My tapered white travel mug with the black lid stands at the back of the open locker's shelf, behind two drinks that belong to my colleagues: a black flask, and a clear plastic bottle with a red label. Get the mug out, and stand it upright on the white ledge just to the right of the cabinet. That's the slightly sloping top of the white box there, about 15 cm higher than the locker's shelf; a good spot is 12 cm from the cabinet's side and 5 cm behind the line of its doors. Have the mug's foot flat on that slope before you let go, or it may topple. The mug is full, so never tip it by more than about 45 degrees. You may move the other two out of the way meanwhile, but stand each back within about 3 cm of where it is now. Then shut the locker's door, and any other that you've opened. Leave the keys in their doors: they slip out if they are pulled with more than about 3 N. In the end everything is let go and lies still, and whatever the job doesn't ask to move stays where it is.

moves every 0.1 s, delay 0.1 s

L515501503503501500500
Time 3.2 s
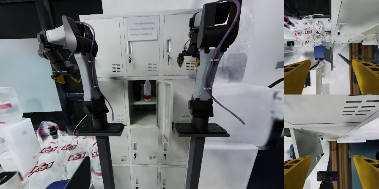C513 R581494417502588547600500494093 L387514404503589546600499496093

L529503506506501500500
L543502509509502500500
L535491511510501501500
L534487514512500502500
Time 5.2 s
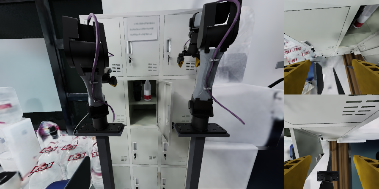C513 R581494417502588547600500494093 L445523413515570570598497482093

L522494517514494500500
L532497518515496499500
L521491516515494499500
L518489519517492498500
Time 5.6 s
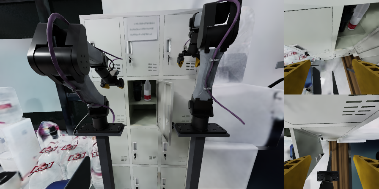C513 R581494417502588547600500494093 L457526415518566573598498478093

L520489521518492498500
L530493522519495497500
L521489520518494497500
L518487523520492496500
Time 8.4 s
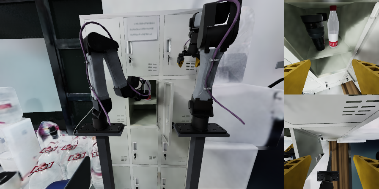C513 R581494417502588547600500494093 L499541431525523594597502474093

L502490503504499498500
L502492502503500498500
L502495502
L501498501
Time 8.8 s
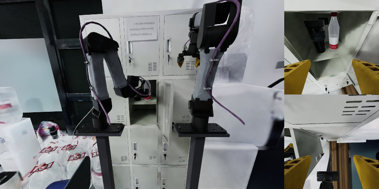C513 R581494417502588547600500494093 L499538432524519595597501475093

hold
hold
hold
L501510512499502500483
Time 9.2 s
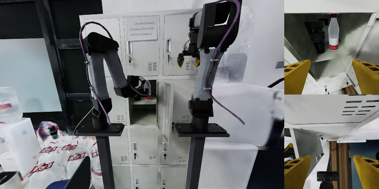C513 R581494417502588547600500494093 L500538432524518595597501475093

L501520524499504500483
L502524528499505500491
L504523530500507499482
L509516530502509497483
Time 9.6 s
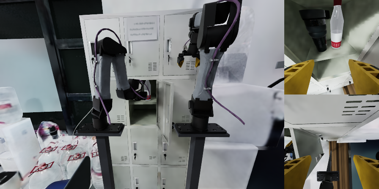C513 R581494417502588547600500494093 L498546439523523595597503476072

L510513530502510496491
L513515530501509497488
L517517529500508498488
L519518528500507499493
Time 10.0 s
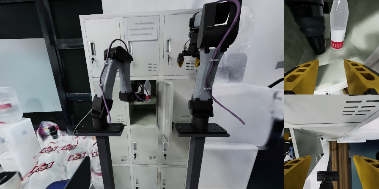C513 R581494417502588547600500494093 L500553450527522594596501472051

L520520527498505500494
L521521527496503500494
L519520523496501501500
L518524523493501502500
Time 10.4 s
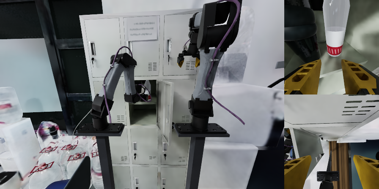C513 R581494417502588547600500494093 L507555461530519594595500470043

L515529524491500503500
L515527523491500503500
L512524520492500503500
L509523514492500503500
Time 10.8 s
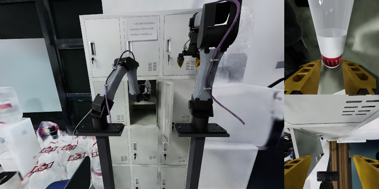C513 R581494417502588547600500494093 L513557472530519594595500470042

L509523511492500503500
L509522511492501502500
L510522510492501502500
L511522510492501502500
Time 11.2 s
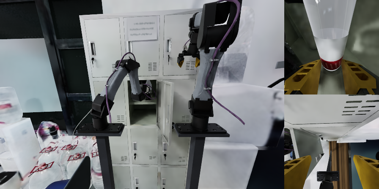C513 R581494417502588547600500494093 L517557477529520594595500470042

L511522510493501502500
L512522510493501502500
L513522509493501502500
L513521509492500502500
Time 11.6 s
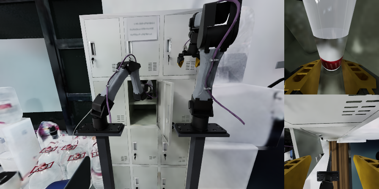C513 R581494417502588547600500494093 L520558482530520594595500470042

L513521509493500502500
L513521510493500502500
L512523510493500502500
L507523505492500502500
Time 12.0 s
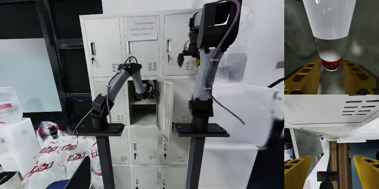C513 R581494417502588547600500494093 L524557487530520593595500469042

L502523500492500502500
L500523496493500502500
L500521496493500502500
L500520496494500501500
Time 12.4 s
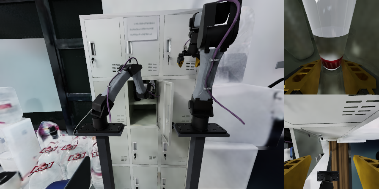C513 R581494417502588547600500494093 L526558488530521593595501469042

L500520496494500501500
L494513483498498500500
L489504470503496499500
L489498471505496498500
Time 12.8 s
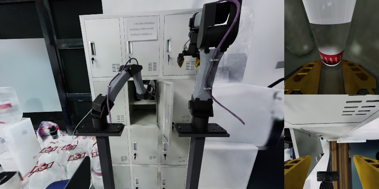C513 R581494417502588547600500494093 L525563486529525592595501470042

L484482471509489497510
L478481468508484499510
L478482471507484500506
L476479471508482499511
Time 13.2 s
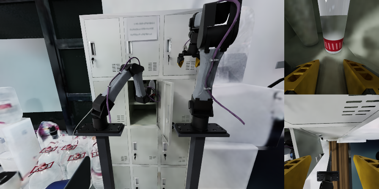C513 R581494417502588547600500494093 L521564476521520596598501478052

L471475470510478498511
L471473475509480498506
L469470473510479497512
L465466472512478496512
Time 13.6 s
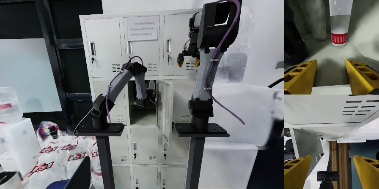C513 R581494417502588547600500494093 L516564466504516599600505496068

L468465476512480496506
L464464486512485495510
L462465495511490495510
L461468498510493495505
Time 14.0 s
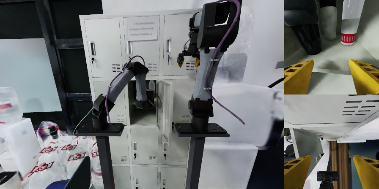C513 R581494417502588547600500494093 L509562460491511599600505508081

L469470502508495496500
L475471505507498496506
L481472506506501497506
L482474506505503497500
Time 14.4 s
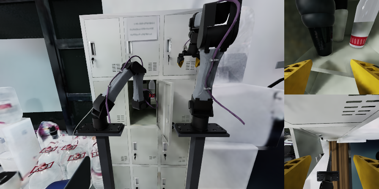C513 R581494417502588547600500494093 L499561460485508599599503515089

L486477506504504498500
L490478505504505498500
L493478504504505498500
L492478504504505498500
